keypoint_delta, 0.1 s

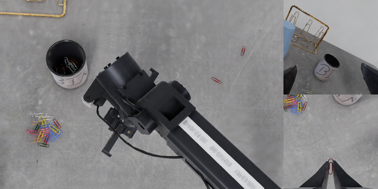R 6 720 160, -24 96 17, 52 -2 85, 6. L -257 647 66, 25 10 96, 81 -56 -15, 88. Camera 868, 6 96 27, 100 -6 0

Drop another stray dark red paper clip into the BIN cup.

R464499543479489523476490512 L500500500
